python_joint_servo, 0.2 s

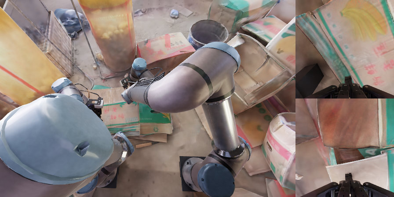R joints -47 -133 -101 -25 102 -43, 542 158 124, 0 31 -95, -100 3 1, 0. L joints -47 -87 -140 -66 89 153, 266 311 214, -27 -28 -92, 92 -35 -17, 0. Camera 82 0 945, 42 3 -91, 3 -100 -1
right.servo_j([-0.818, -2.313, -1.759, -0.428, 1.785, -0.746])
right.gripper.move(0.000)
left.servo_j([-0.820, -1.512, -2.439, -1.151, 1.551, 2.668])
left.gripper.move(0.000)

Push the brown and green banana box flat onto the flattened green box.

right.servo_j([-0.815, -2.320, -1.758, -0.423, 1.786, -0.746])
left.servo_j([-0.818, -1.455, -2.416, -1.178, 1.537, 2.687])
